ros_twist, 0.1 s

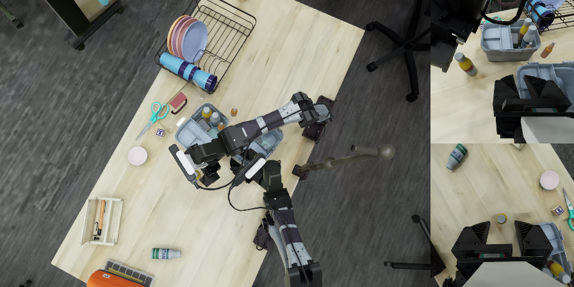R 356 203 160, 29 50 -82, 87 -49 1, 65. L 244 77 117, 82 -27 -51, -32 -95 -2, 30. Camera 239 257 1244, 9 -16 -98, -90 -45 -1

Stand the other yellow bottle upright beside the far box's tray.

right_twist: {linear: {x: -0.003, y: 0.010, z: -0.103}, angular: {x: -0.02, y: 0.03, z: 0.02}}
right_gripper: {position: 0.065}
left_twist: {linear: {x: -0.006, y: 0.000, z: -0.065}, angular: {x: 0.04, y: 0.03, z: 0.00}}
left_gripper: {position: 0.030}
